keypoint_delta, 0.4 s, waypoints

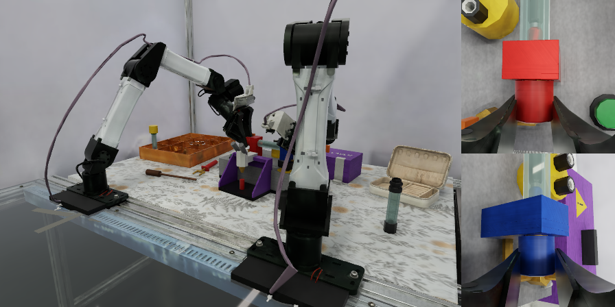R 193 229 911, -35 34 87, 40 -79 46, 28. L 58 232 1035, 67 58 -46, -65 15 -75, 28. Camera 350, 0 26 97, 100 1 0

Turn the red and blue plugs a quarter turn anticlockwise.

R501503500495521490513485511 L500500500487502482514495514
